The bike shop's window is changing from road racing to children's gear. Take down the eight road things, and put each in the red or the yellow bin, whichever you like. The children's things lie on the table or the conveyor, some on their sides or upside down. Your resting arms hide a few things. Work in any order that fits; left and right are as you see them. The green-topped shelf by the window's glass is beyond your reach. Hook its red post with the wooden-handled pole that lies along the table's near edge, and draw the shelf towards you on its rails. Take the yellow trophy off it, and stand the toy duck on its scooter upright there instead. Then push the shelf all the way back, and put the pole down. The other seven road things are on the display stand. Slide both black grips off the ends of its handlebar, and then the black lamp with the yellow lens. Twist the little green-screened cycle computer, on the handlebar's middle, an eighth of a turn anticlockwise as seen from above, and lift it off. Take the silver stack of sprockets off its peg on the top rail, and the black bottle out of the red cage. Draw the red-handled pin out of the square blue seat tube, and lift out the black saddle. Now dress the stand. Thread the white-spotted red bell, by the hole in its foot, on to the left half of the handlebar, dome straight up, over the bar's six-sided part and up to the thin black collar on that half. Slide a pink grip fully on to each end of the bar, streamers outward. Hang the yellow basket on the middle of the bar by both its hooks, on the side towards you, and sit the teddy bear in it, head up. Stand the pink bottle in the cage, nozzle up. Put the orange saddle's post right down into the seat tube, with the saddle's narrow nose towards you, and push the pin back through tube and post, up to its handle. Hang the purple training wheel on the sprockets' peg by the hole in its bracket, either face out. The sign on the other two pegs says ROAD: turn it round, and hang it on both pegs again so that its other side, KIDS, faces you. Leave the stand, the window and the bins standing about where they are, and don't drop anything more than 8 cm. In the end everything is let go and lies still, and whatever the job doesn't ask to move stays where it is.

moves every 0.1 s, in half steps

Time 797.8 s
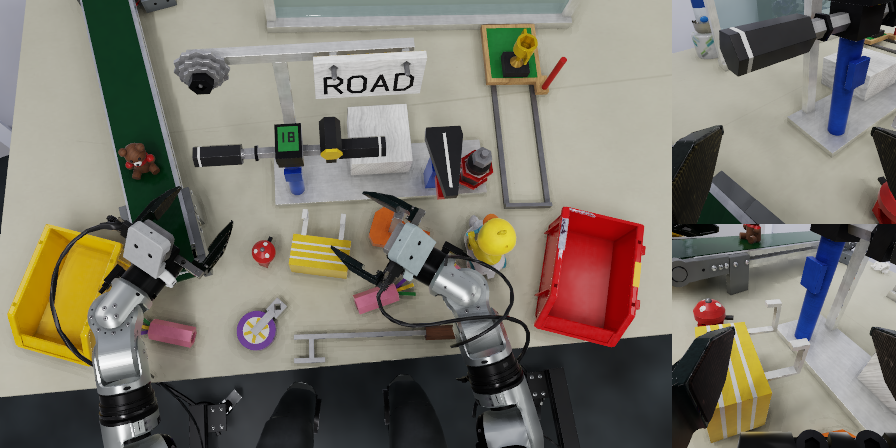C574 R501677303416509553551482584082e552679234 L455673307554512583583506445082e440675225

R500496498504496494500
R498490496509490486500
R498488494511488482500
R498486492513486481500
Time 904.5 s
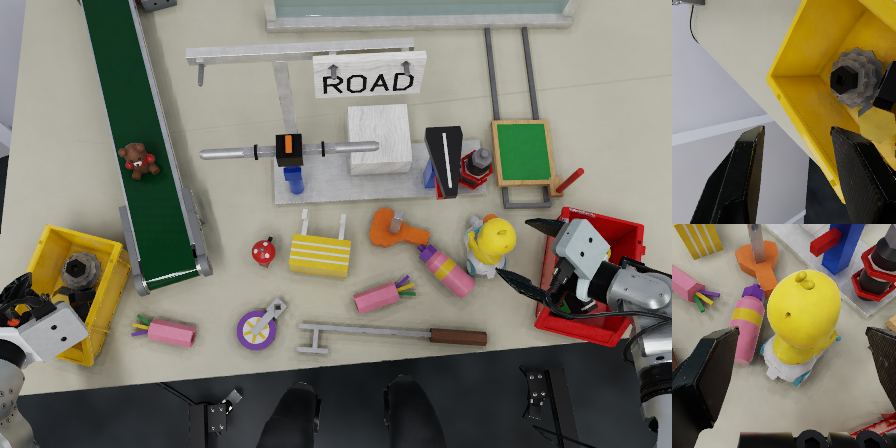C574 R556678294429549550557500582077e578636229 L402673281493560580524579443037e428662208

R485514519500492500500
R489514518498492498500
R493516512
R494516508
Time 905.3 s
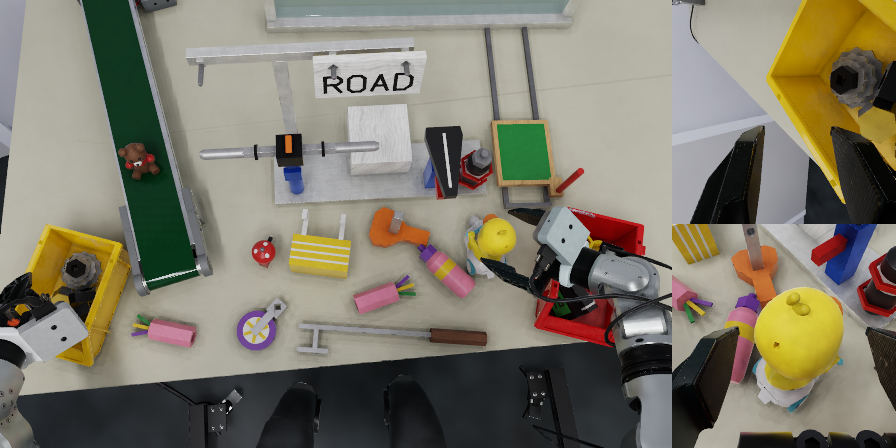C574 R552681298427549547555501584077e576641233 L402673281493560580524579443037e428662208

R488510507
R490510508
R492508506500498498466
R494504502500498500466
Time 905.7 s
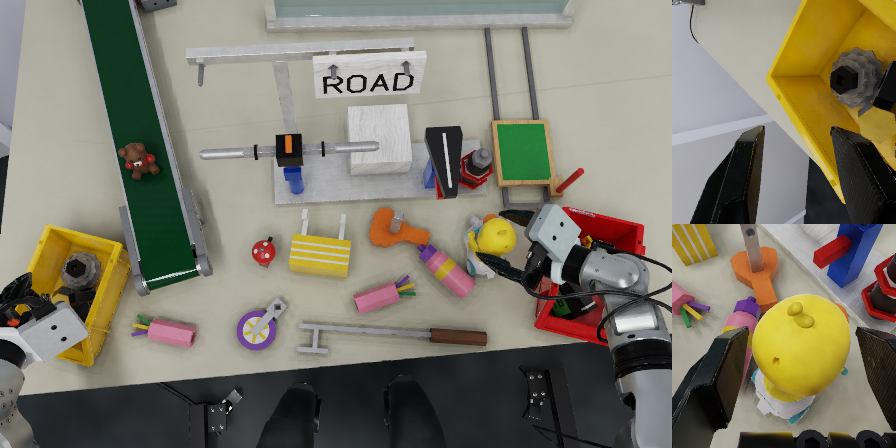C574 R550683299427549547555501584057e576642234 L402673281493560580524579443037e428662208

R498502500500498498478
R500500500500498498494
R500502500500498498494
R500500500500498498494
R498500502500500498504
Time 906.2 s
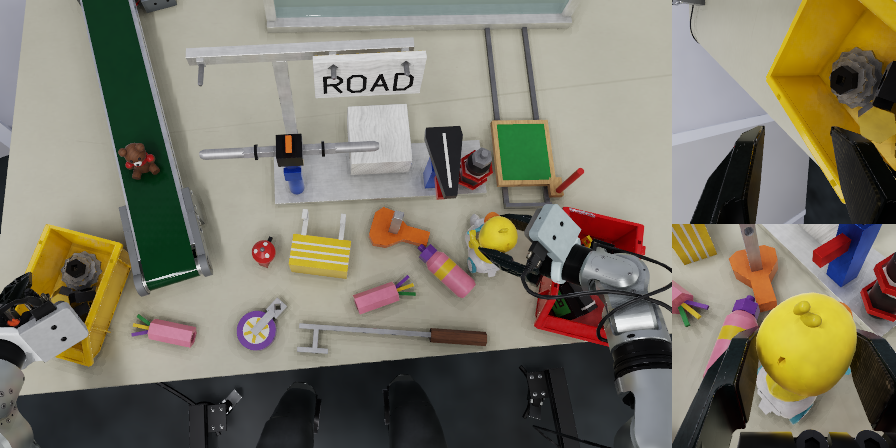C574 R550683299427549547554501584049e576642234 L402673281493560580524579443037e428662208

hold
hold
hold
hold
R511486513
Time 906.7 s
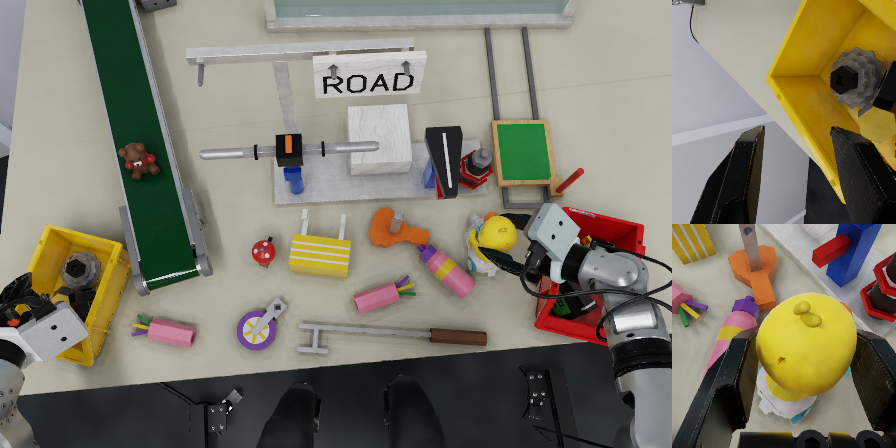C574 R550683300427550547554501584049e576642235 L402673281493560580524579443037e428662208

R525472525
R540458540494510500500
R550458542486520497500
R552464544482534499500
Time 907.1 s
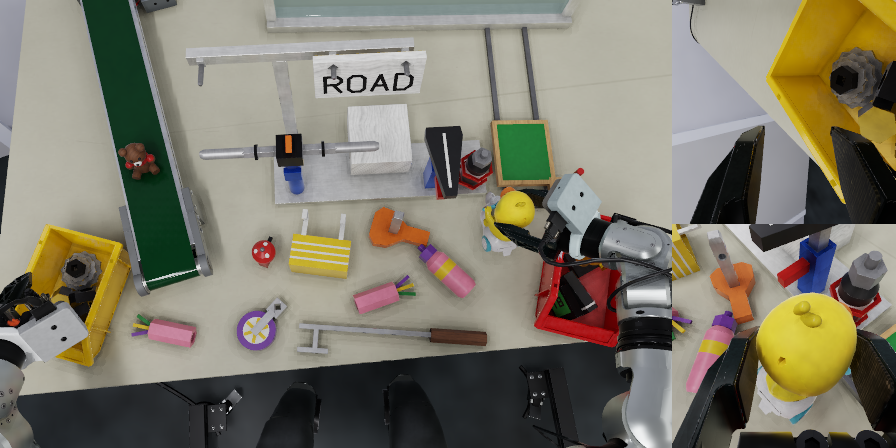C574 R555675307430552550559502581049e573640240 L402673281493560580524579443037e428662208

R548470546480542501500
R546476552486548501500
R543478560490548500500
R543482560498550496500
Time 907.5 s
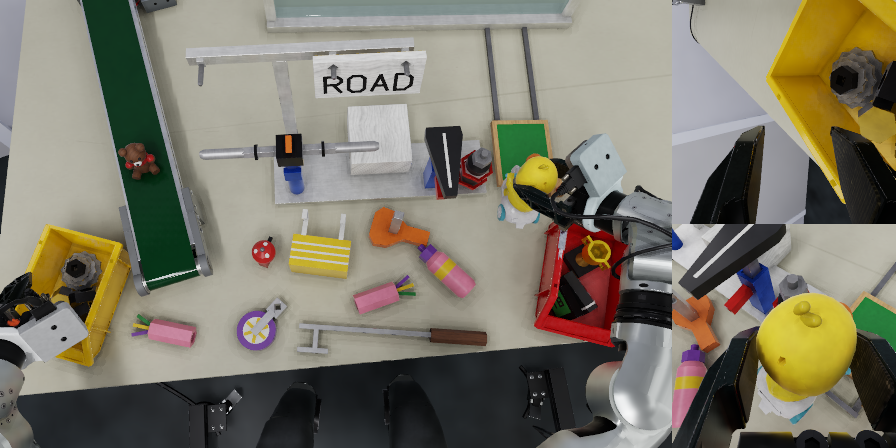C574 R562668317444554563578507562049e568638247 L402673281493560580524579443037e428662208

R545482560500550494500
R540488552502550494500
R534488552504548496500
R532496544502550496500
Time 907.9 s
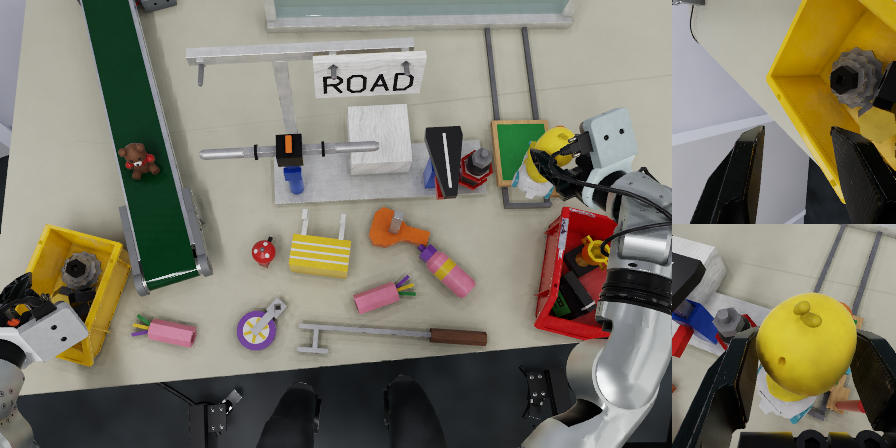C574 R569667327468555577593503536049e564636251 L402673281493560580524579443037e428662208

R522498543502548500500
R516502537502548500500
R517506533502550500500
R507508528502548496500
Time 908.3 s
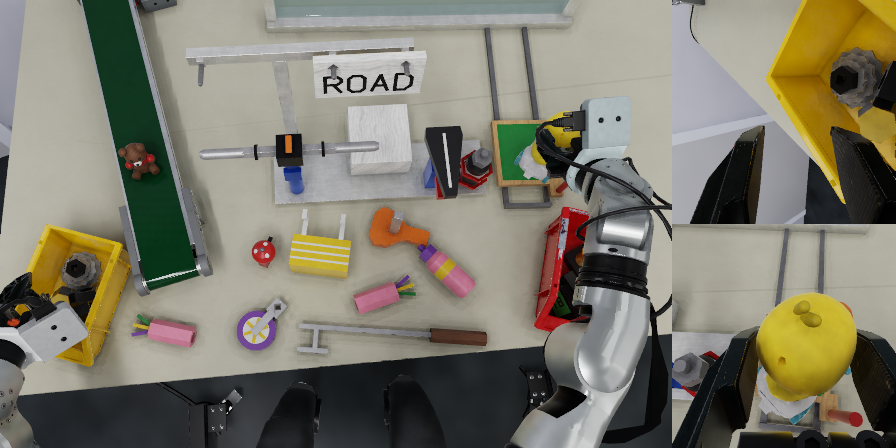C574 R572668333494555584600501506049e559637255 L402673281493560580524579443037e428662208

R503508526502546496500
R501508522502546494500
R497510518502548492500
R493508512504546494500
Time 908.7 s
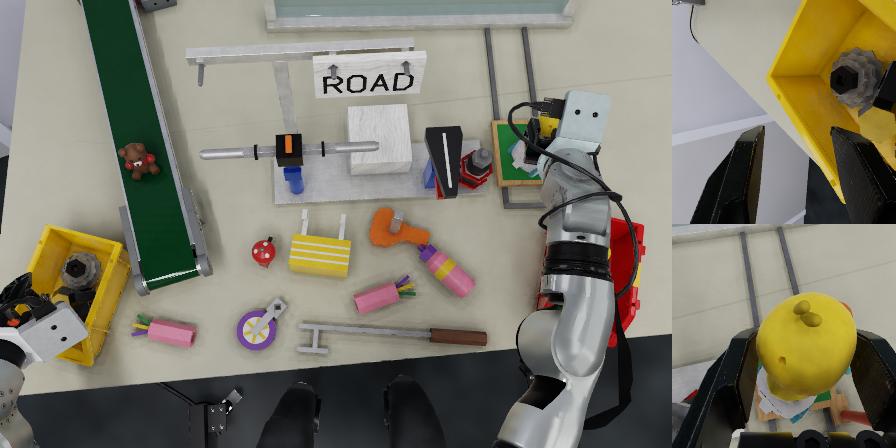C574 R572671336520554581597498478049e554639259 L402673281493560580524579443037e428662208

R494502510508546496500
R494504504510542500500
R486506503510536504500
R494498502508522502500
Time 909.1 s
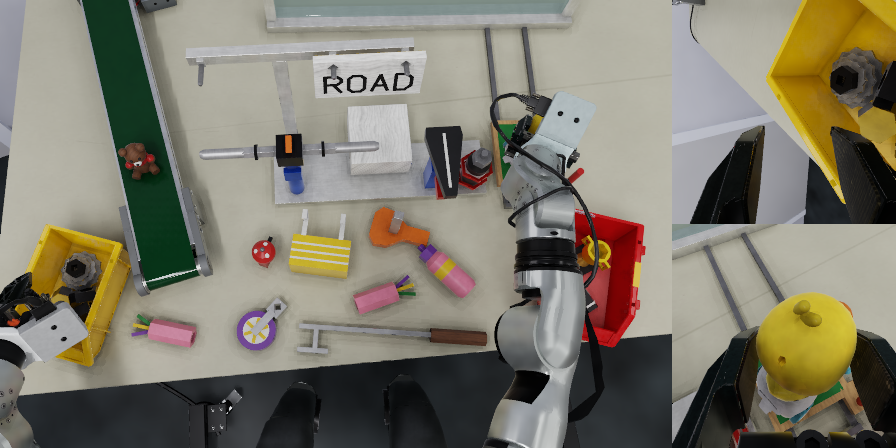C574 R571674337539552576589500455049e550642260 L402673281493560580524579443037e428662208

R492492506506508500500
R498490504
R494492506
R492492506
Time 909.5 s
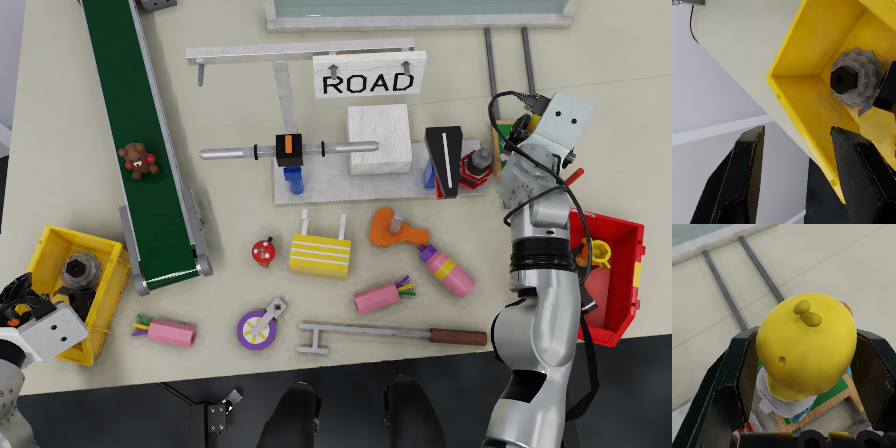C574 R571674337541551575588501452049e549642260 L402673281493560580524579443037e428662208

R494492506
R494492506
R494492504
R496494504
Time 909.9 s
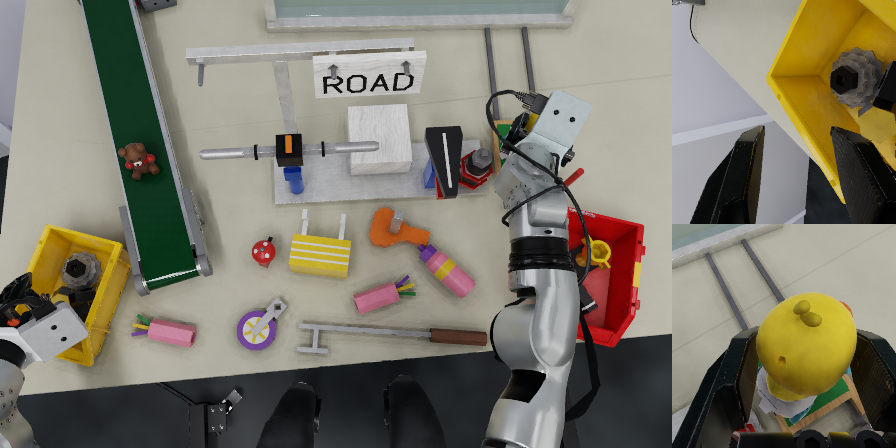C574 R570673337540550577588500453049e549642261 L402673281493560580524579443037e428662208

R498496502
R506502498
hold
hold
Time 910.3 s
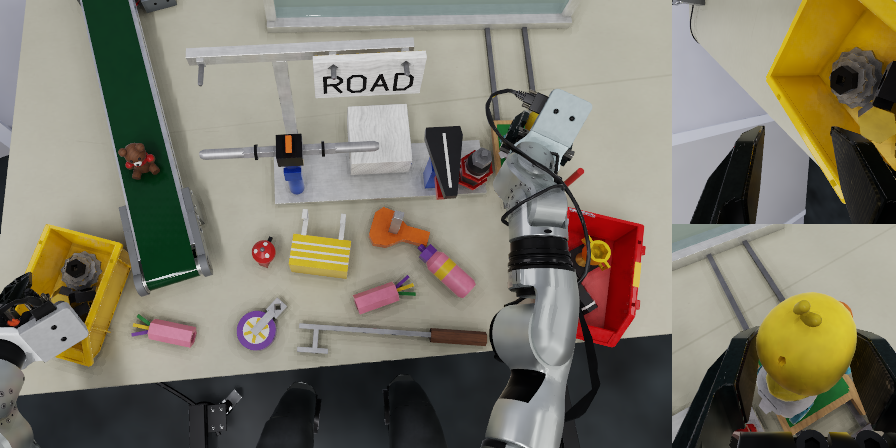C574 R571673337541550576588500453049e549642261 L402673281493560580524579443037e428662208

hold
hold
R494502500502500498500
R490502502504500496500
R490508502
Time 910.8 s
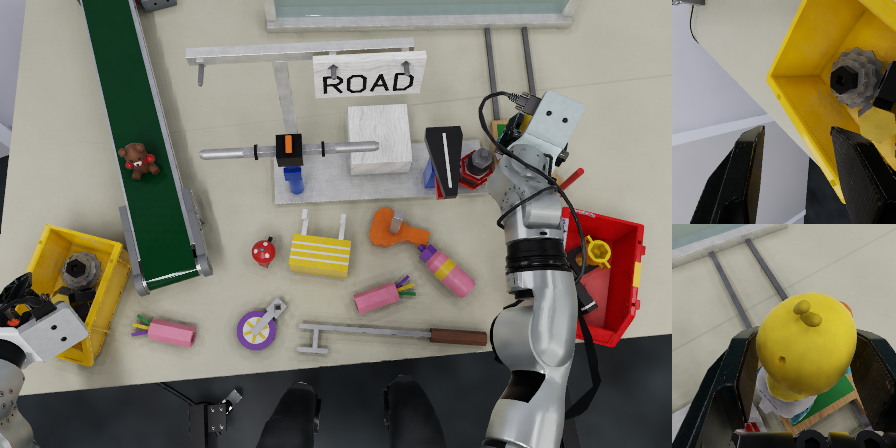C574 R569673337541549577589499454049e549643260 L402673281493560580524579443037e428662208

R500510500
R502516500
R504512500
R500516500
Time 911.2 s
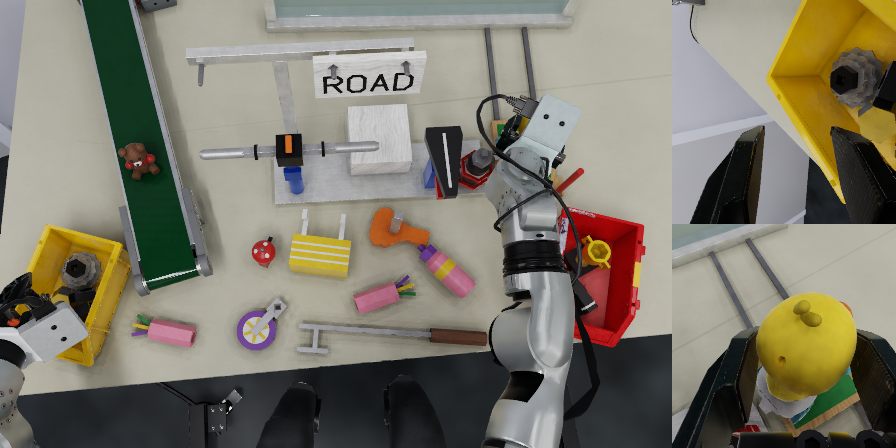C574 R569675338541548578588500453049e549645260 L402673281493560580524579443037e428662208

R502518498
R502522498
R504516498
R502510498
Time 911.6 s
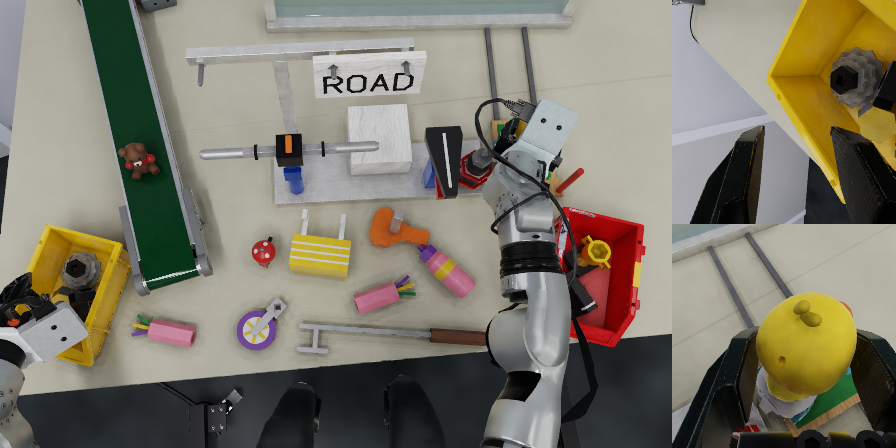C574 R569678338541548578588501453049e549646260 L402673281493560580524579443037e428662208

R504506498
R502504498
hold
hold
hold
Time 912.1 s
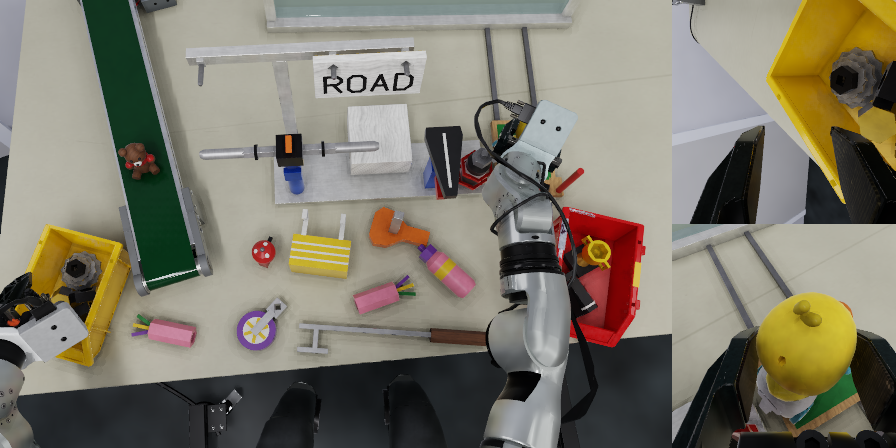C574 R569678338541548577588500453049e549646260 L402673281493560580524579443037e428662208

hold
hold
hold
R500500500500500500523
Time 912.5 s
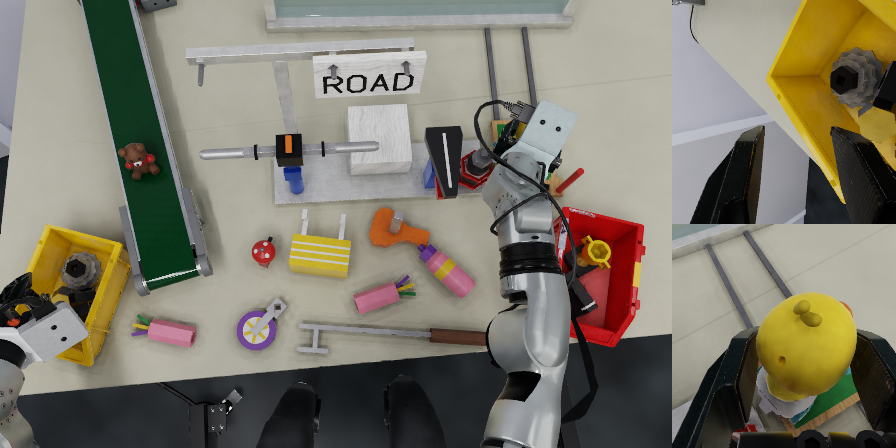C574 R569678337541548577588500453053e549646260 L402673281493560580524579443037e428662208

R500500500500500500523
R500500500500500500515
hold
hold
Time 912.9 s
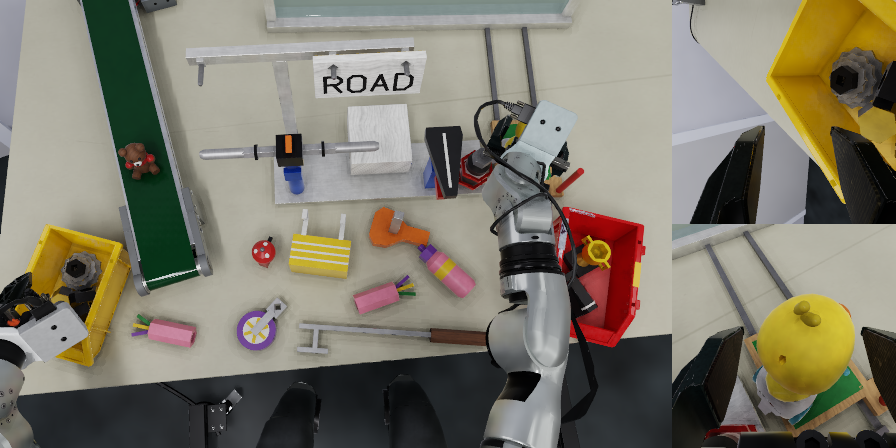C574 R569678337541548577588500453071e549646260 L402673281493560580524579443037e428662208

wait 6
R494494490
R489488479
R481480469
R469472467
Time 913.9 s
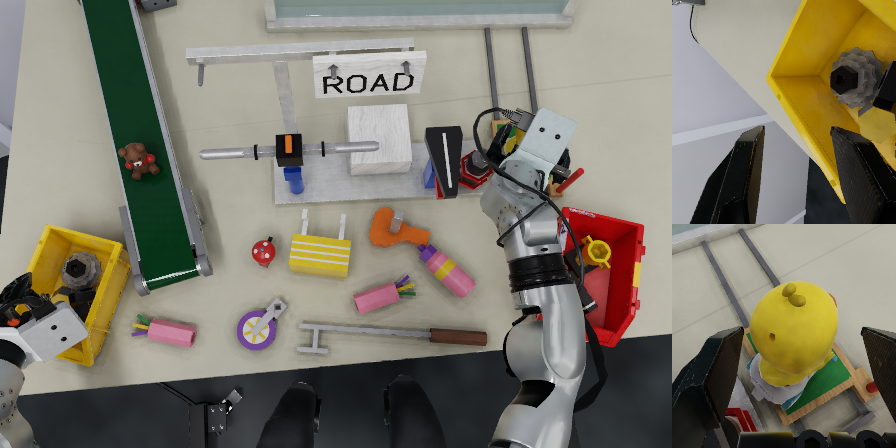C574 R569677333543548577588497452071e555649257 L402673281493560580524579443037e428662208

R475474467503494512500
R479478469505490518500
R487486473509482528500
R491490478513476533500
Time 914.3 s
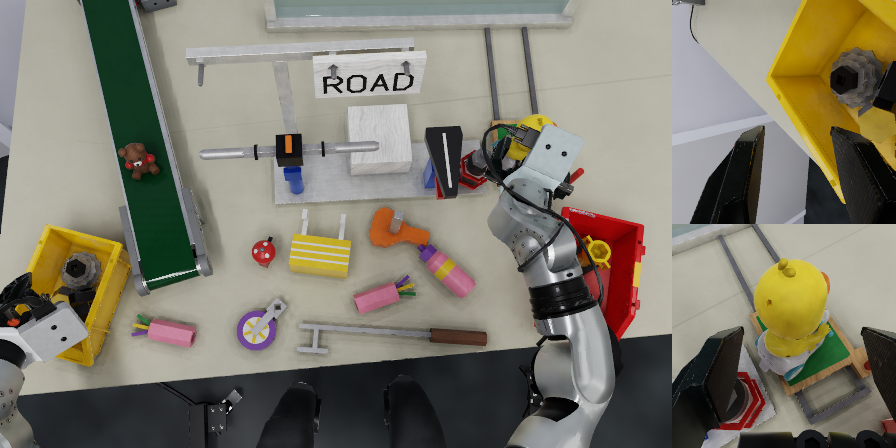C574 R567675327533549580591507458071e563651250 L402673281493560580524579443037e428662208

R493488480515470531500
R485490479517464527500
R481490477517460519500
R475492477517456515500
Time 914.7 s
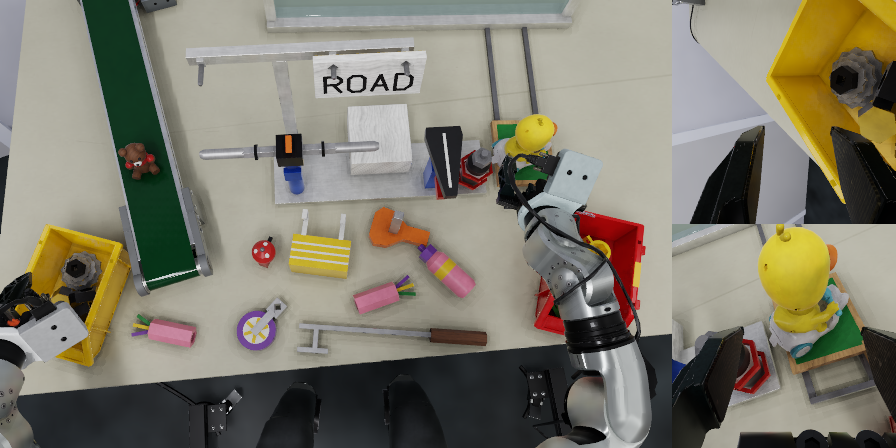C574 R565677323509547588596520480071e570652241 L402673281493560580524579443037e428662208

R473490477518456509494
R475494475516456503494e522504459
R471494471516454499492e518502461
R475492469516454495495
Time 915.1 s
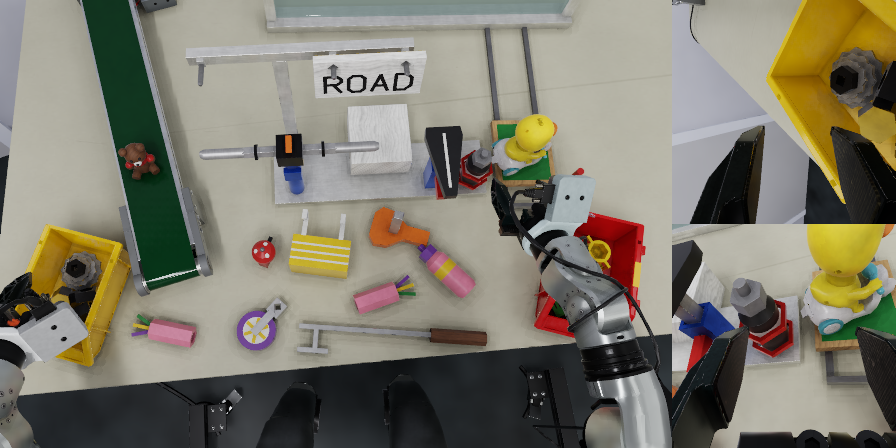C574 R560679317482542589597523508063e574652234 L402673281493560580524579443037e428662208

R476490465514454493493
R476490463514454491495
R476494459513454489493
R476494459513454489495
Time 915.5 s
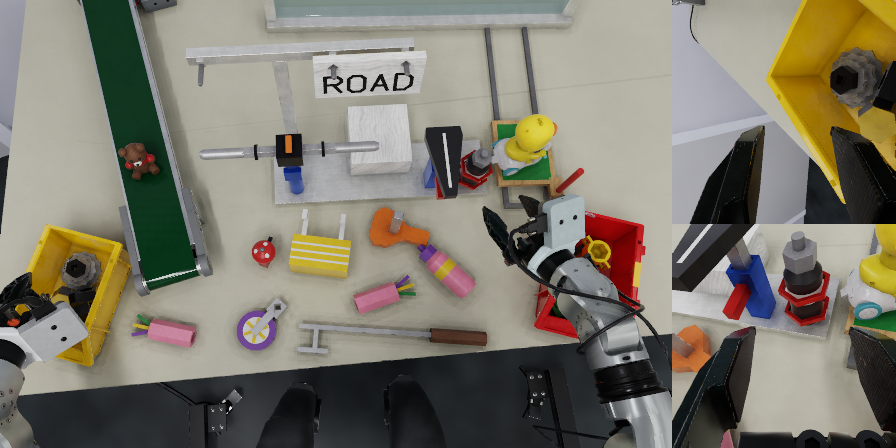C574 R555680309459539583591517537055e577650228 L402673281493560580524579443037e428662208

R478494459513456487494
R480496459511456486500
R482498457509456484494
R484500455509458484500
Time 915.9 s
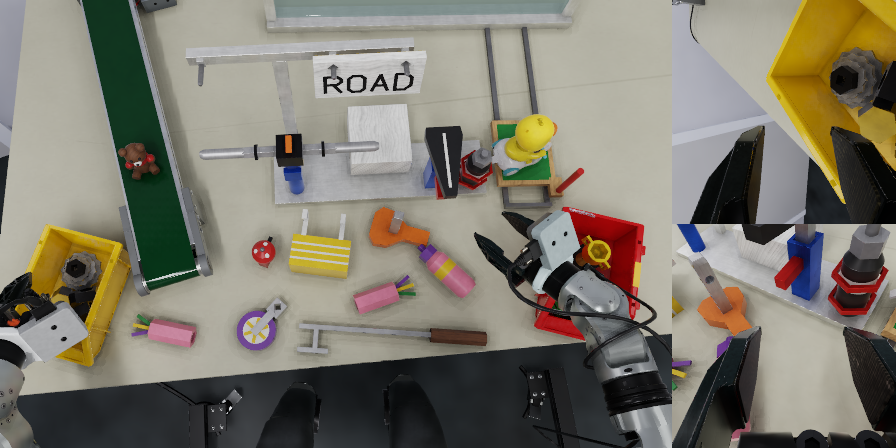C574 R550681301440539570578508562048e578648225 L402673281493560580524579443037e428662208

R488502453509460482500
R486502451507460482500
R486502451507458482500
R486504449507458484500
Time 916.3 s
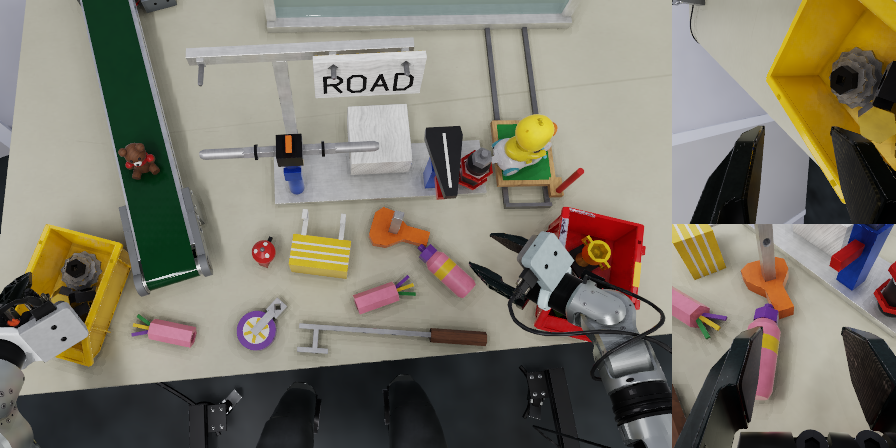C574 R546682292428543554560499580047e579645223 L402673281493560580524579443037e428662208

R490506450507458484500
R492506450507458482500
R494510448505458484500
R494512446503460484500
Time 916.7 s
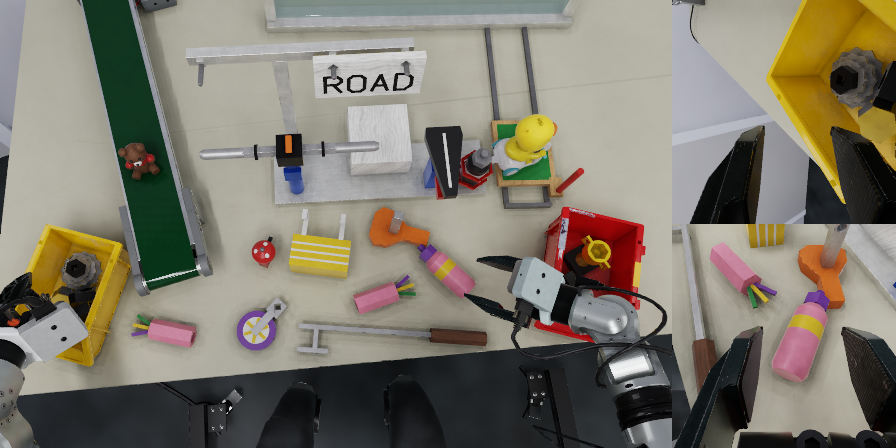C574 R543684283420549534535492593047e579645222 L402673281493560580524579443037e428662208

R497518440501460488500
R497524436500460490500
R497536434496464498500
R497548434492470504500
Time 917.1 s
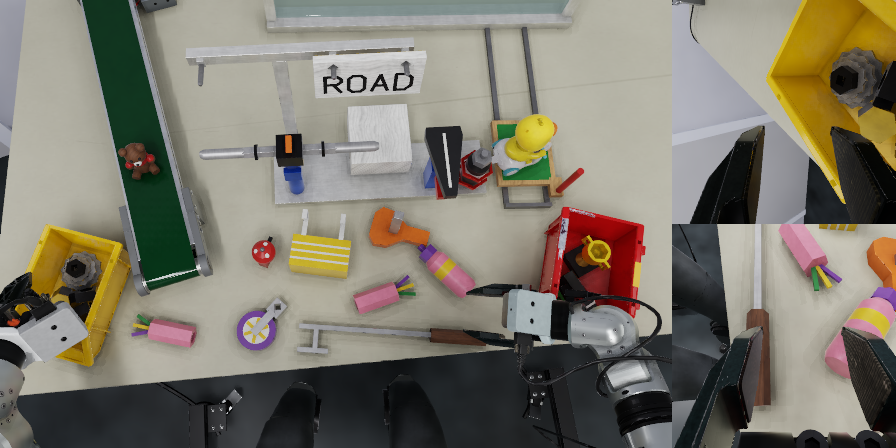C574 R541689271416553513510492599047e579646221 L402673281493560580524579443037e428662208

R500552450486484507500
R502550464486496507500
R505532482490502504500
R506514492496504502500
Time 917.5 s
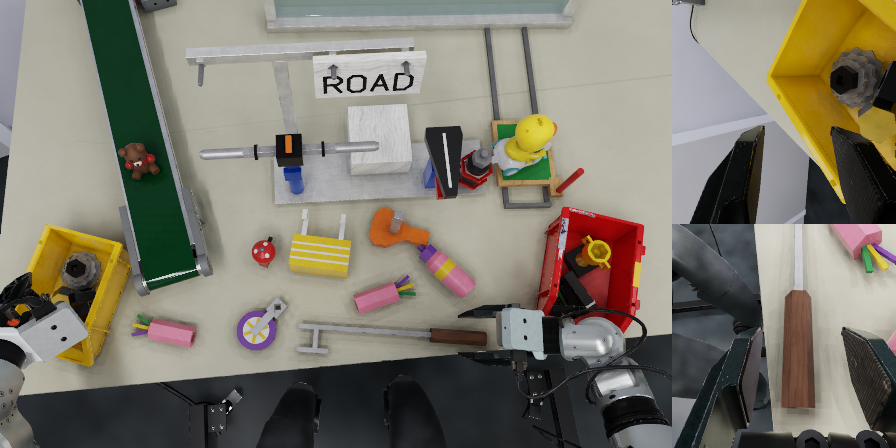C574 R541696265414550505505498600047e578651220 L402673281493560580524579443037e428662208

R508504498
R506500500
R504500500
hold
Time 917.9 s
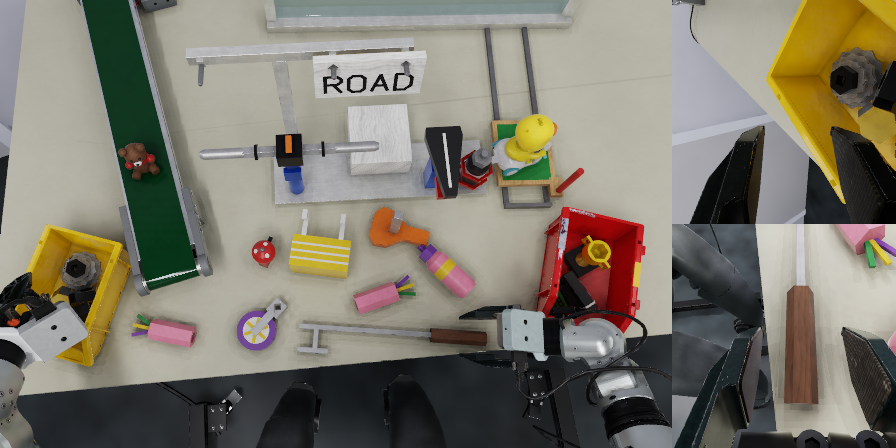C574 R541697265414551505505499600047e578651220 L402673281493560580524579443037e428662208

hold
hold
hold
hold
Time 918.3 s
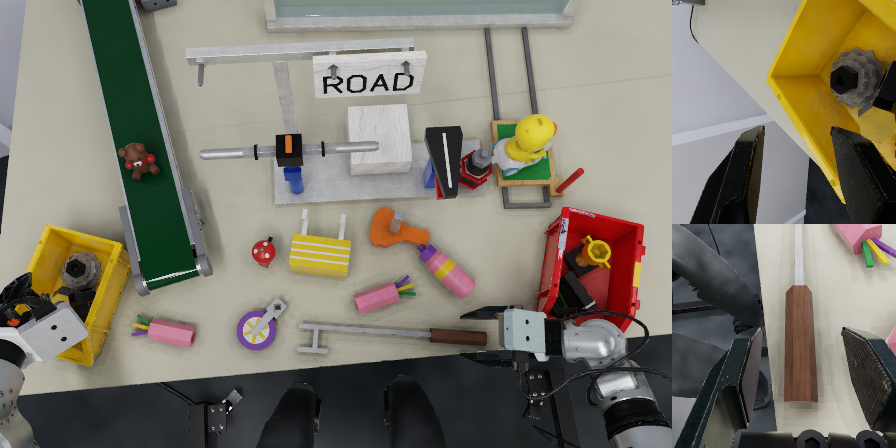C574 R541697265414550506506499600047e578651220 L402673281493560580524579443037e428662208

hold
hold
R488510499498500500500
R478518497
R478518495
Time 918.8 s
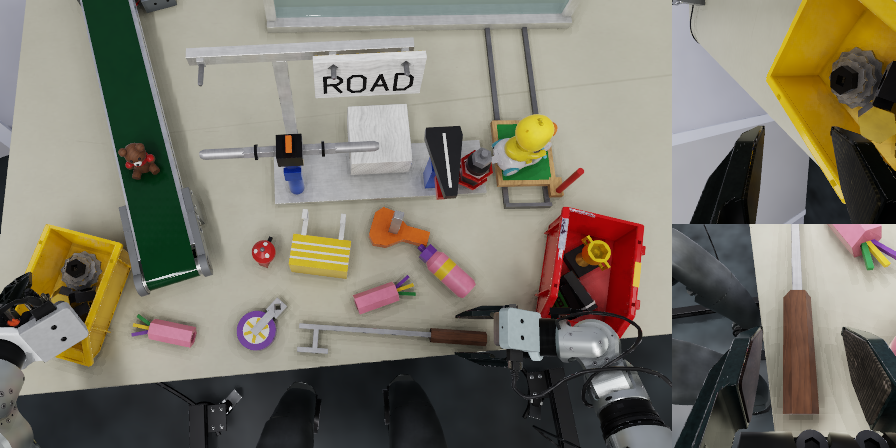C574 R539698265413549507508500600047e578652220 L402673281493560580524579443037e428662208

R480518495
R480516499
R478516499
R486512497
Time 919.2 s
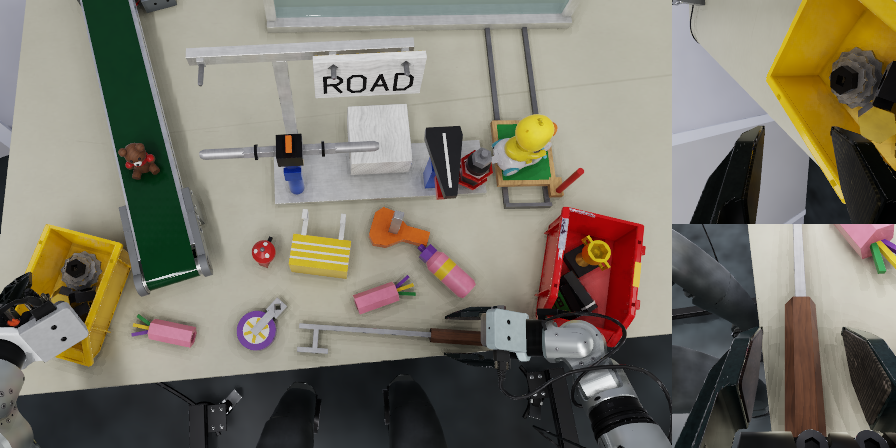C574 R536700266413549507508500600047e578654221 L402673281493560580524579443037e428662208

R486510497
R486508499
R482510499
R484512497
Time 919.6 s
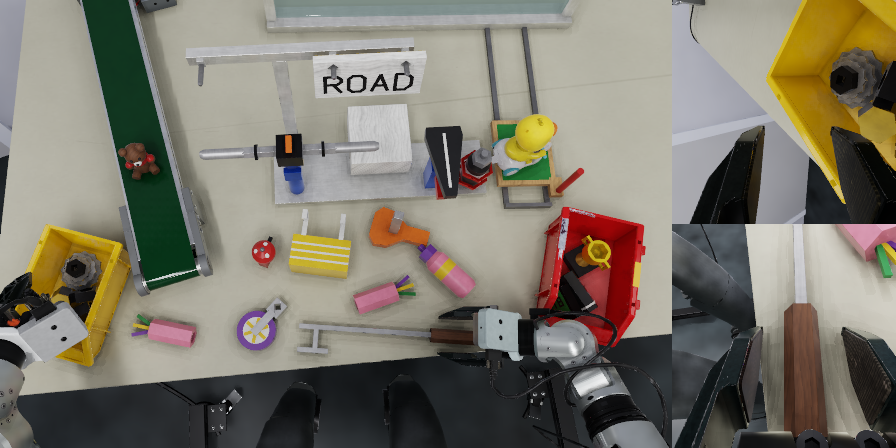C574 R534701266413550507508500600047e577655221 L402673281493560580524579443037e428662208

R488508497
R492506498498496498464
R496502498498496498464
R496502496500496498477
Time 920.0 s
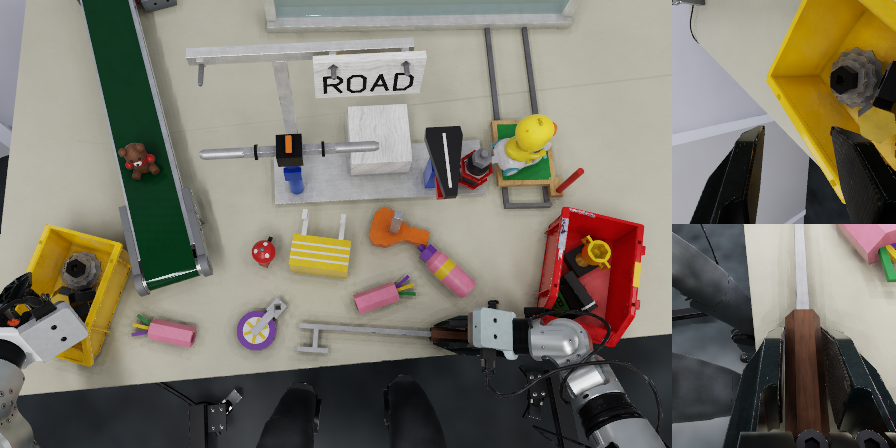C574 R533702266413550506507500600020e577656221 L402673281493560580524579443037e428662208

R498504496500498498492
R498504496500498498492
R500502496500498498492
hold
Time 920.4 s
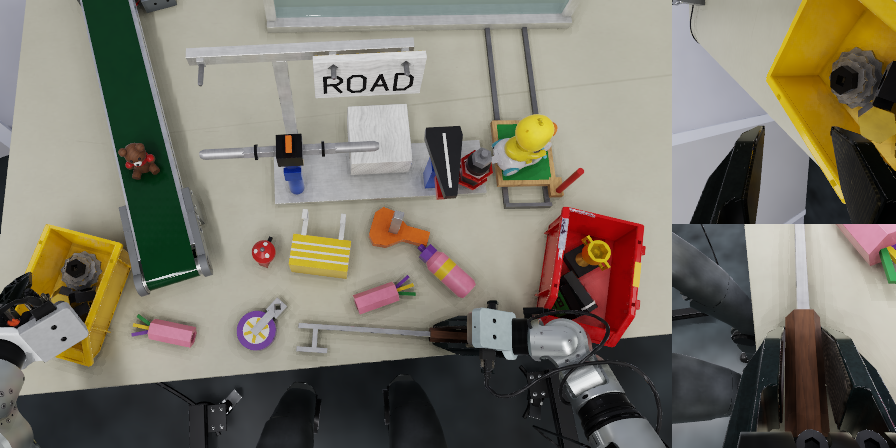C574 R533702266413550506507500600020e577655221 L402673281493560580524579443037e428662208

hold
hold
hold
R502486500
R502470498
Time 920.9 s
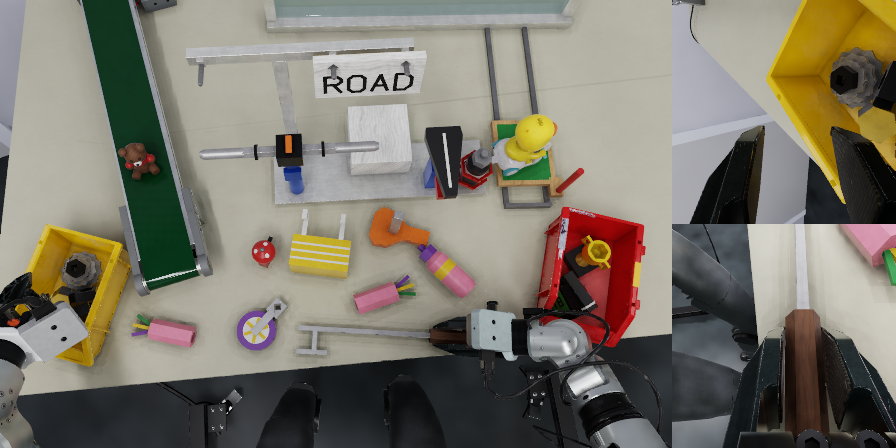C574 R533701265414551505506500600020e577654221 L402673281493560580524579443037e428662208

R500458500
R496450506
R494462510502502506490
R496478510502502506490
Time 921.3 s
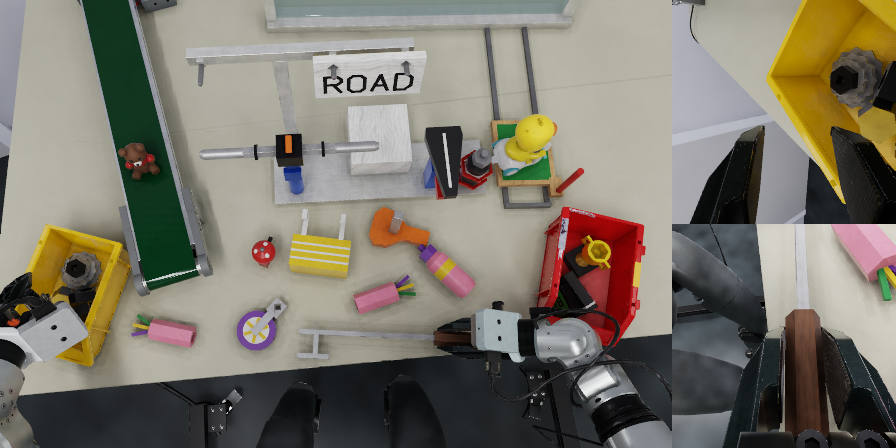C574 R533696264415552504505502600020e579649221 L402673281493560580524579443037e428662208

R498488510502502504490
R498488510
R498490510504502504490
R498488510504502504490
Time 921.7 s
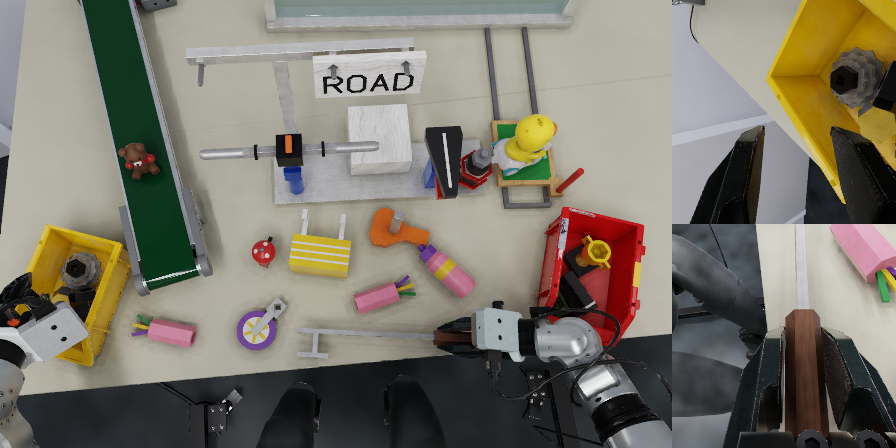C574 R533696265414551504506502600020e579649221 L402673281493560580524579443037e428662208

R498492508
R498494506
R498496502
hold
